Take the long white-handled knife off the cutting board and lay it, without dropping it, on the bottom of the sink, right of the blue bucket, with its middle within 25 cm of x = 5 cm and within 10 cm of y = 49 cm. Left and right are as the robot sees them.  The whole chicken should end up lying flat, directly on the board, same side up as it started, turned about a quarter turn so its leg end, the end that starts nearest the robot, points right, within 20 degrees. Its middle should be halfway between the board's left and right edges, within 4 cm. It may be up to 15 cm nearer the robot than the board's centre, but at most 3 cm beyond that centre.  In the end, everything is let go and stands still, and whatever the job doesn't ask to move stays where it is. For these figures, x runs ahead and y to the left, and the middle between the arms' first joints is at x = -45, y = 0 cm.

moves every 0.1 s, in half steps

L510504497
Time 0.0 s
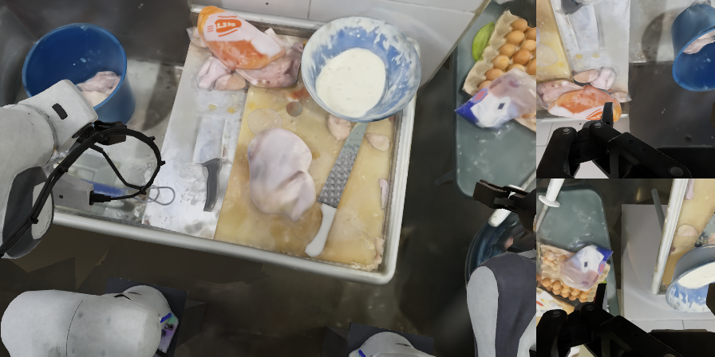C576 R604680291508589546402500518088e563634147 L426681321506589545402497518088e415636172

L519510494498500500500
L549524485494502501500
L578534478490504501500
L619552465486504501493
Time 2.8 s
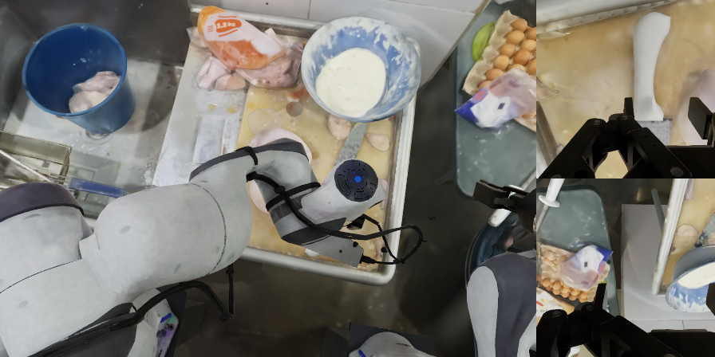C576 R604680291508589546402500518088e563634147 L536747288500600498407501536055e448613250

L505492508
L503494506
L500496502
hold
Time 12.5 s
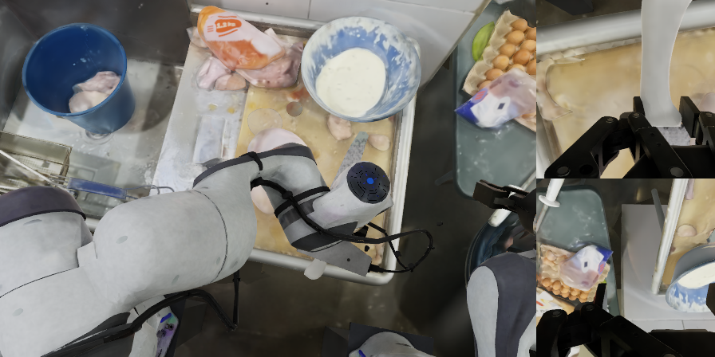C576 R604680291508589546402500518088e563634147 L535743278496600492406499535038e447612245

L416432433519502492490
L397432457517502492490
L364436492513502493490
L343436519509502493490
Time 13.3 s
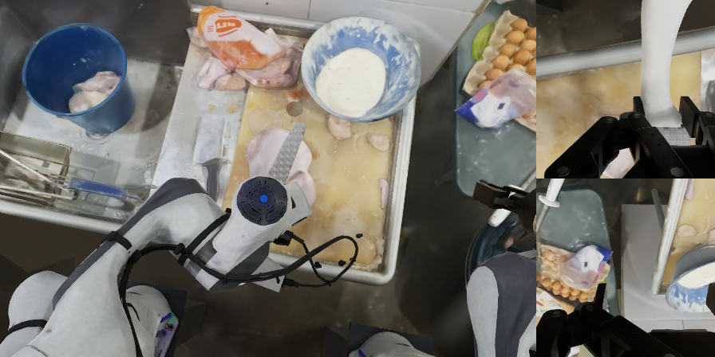C576 R604680291508589546402500518088e563634147 L494727278496600499406497534038e419615201

L346462565501504490490
L344472583503504494490
L347482607504504496490
L352490618502504498490
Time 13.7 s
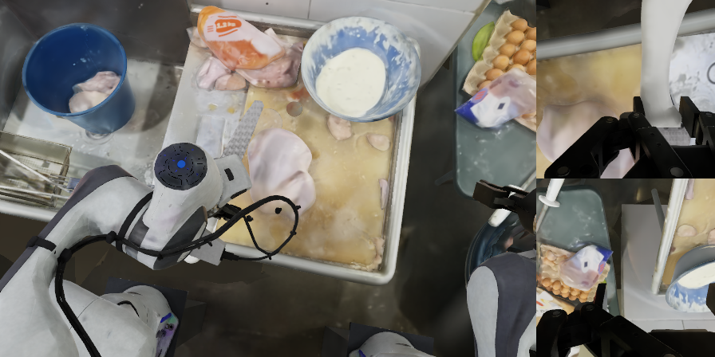C576 R604680291508589546402500518088e563634147 L470723290499600500406499534038e413620192

L359496628
L364500635
L371506645
L373508652498506498490
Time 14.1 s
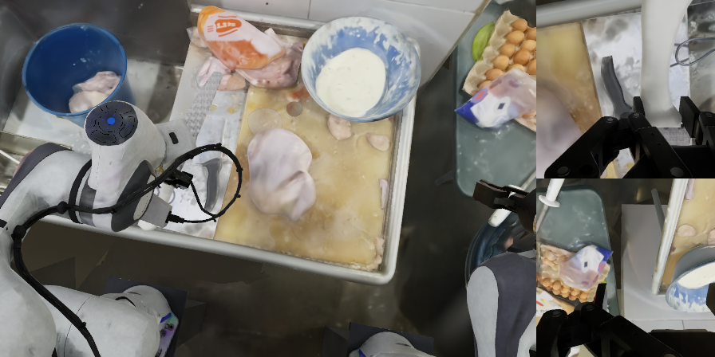C576 R604680291508589546402500518088e563634147 L448723306500600502406499534038e419617196

L372510659496506500490
L369512663496506500490
L365514665496504502490
L361516668496504502490
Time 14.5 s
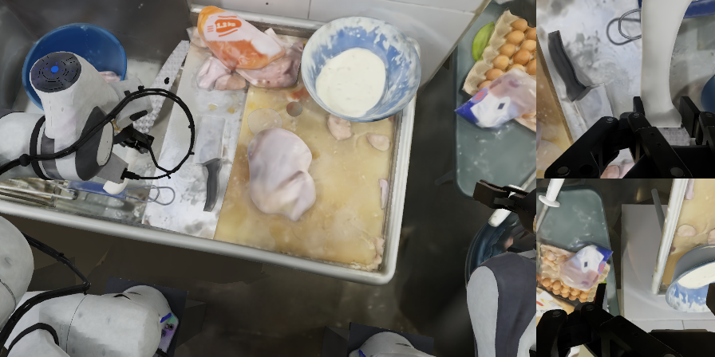C576 R604680291508589546402500518088e563634147 L428722325502600502406501535038e422610214

L361536664496504502490
L362556660496506504490
L385600633496506504490
L411636610494504505490
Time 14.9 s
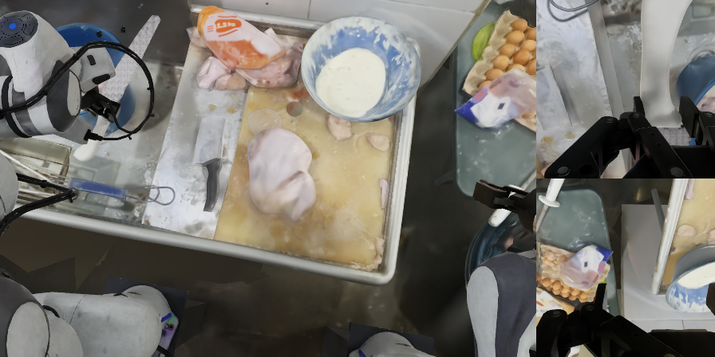C576 R604680291508589546402500518088e563634147 L410729344501600502406500535038e422608237

L448666576496504502490
L474680553
L486684536
L491682525
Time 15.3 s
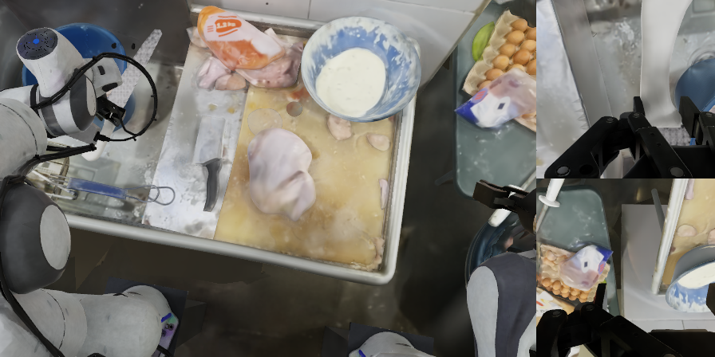C576 R604680291508589546402500518088e563634147 L406753349501600500407500536038e423613260

L492682521
L494682519
L492684519
L490686521
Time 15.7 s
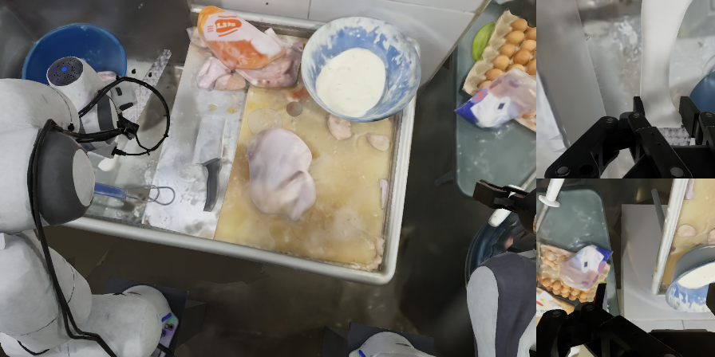C576 R604680291508589546402500518088e563634147 L406777349500600500407500536038e423623279

L488690521
L488692519
L488692517
L490690517
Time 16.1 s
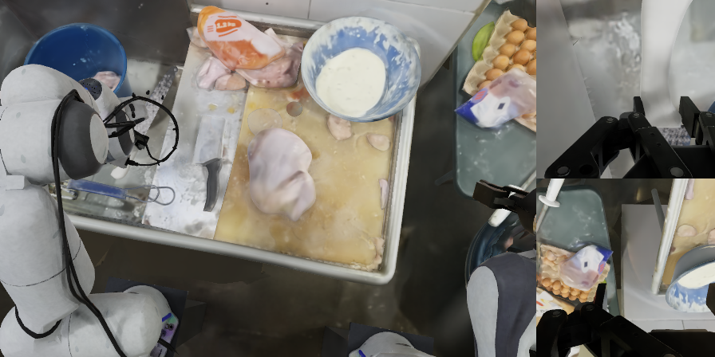C576 R604680291508589546402500518088e563634147 L406801350500600499407500536038e420639296

L492672515
L493654513
L493618511
L493590509
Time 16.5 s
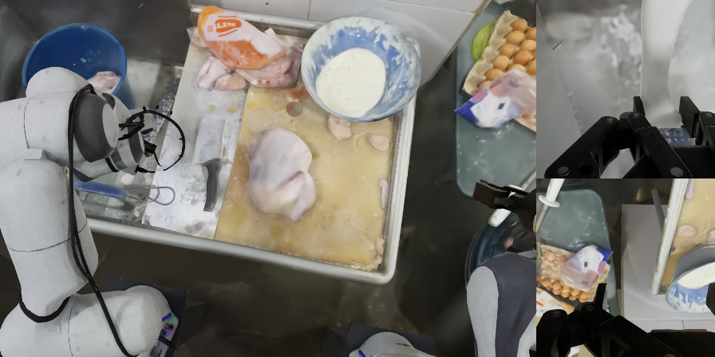C576 R604680291508589546402500518088e563634147 L406821351500600499407501536038e417655306

L493558507
L494536505
L494524501
L496518496
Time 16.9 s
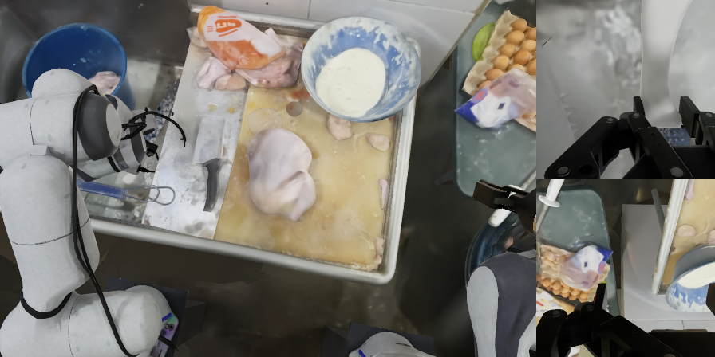C576 R604680291508589546402500518088e563634147 L405824352500600500407500536038e417659308

L495520494
L495520492
L497520492
L497518494
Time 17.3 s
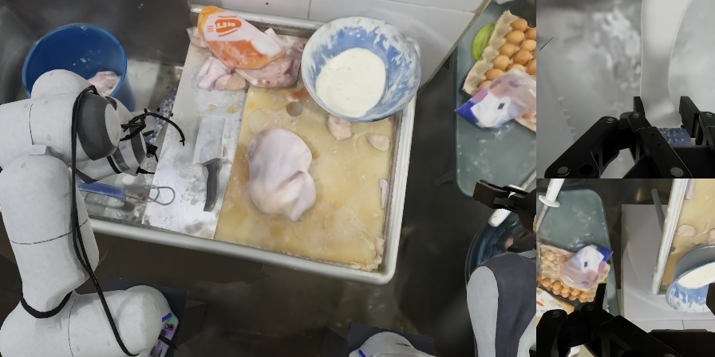C576 R604680291508589546402500518088e563634147 L405826351501600500407501537038e416660308

L500512498
L500506502
L500498504
L500496504
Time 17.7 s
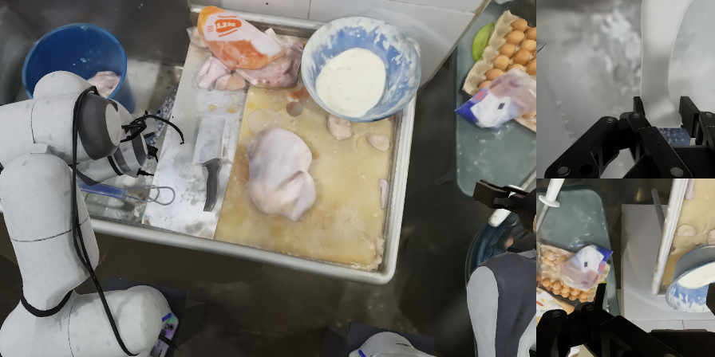C576 R604680291508589546402500518088e563634147 L405827351501600500407500537038e416662309

L500494500
L500496498
L500496496
L500496496
L500496496
L500496496
L500496496
L500496496
L500496496
L500496496
L500496496
L502496496
L502496496
L500502496
L502508496
L500510498
L500516498
L500522498
L500526498
L500532500
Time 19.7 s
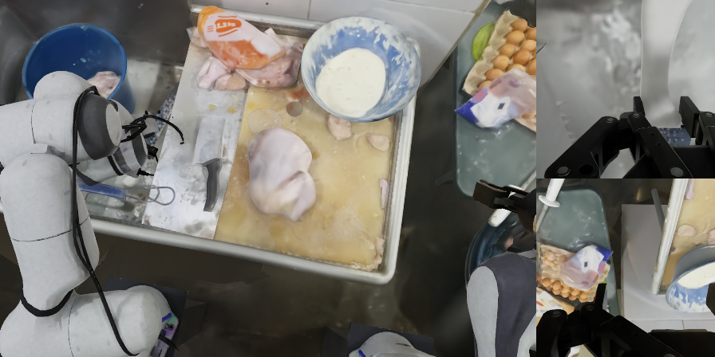C576 R604680291508589546402500518088e563634147 L405828351501600500407501537038e416662309

L500536502
L500536504
L499538510
L498538514
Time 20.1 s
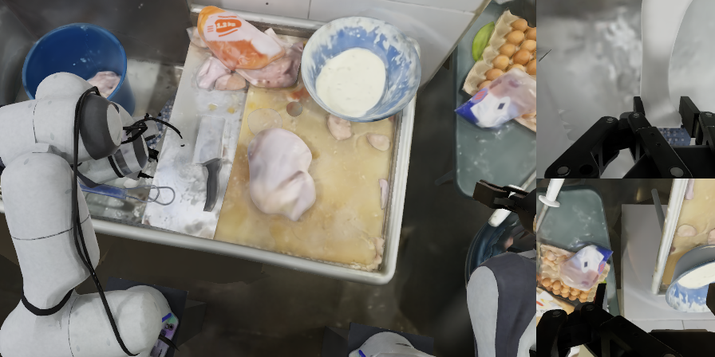C576 R604680291508589546402500518088e563634147 L405830349501600499407501537038e416664309

L498538516
L498540516
L498542516
L498540516
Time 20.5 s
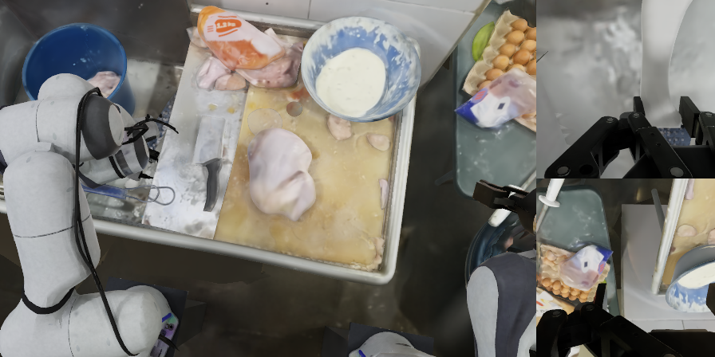C576 R604680291508589546402500518088e563634147 L405832349501600498407501537038e416666310

L498542518
L498542518
L498540518
L498542516
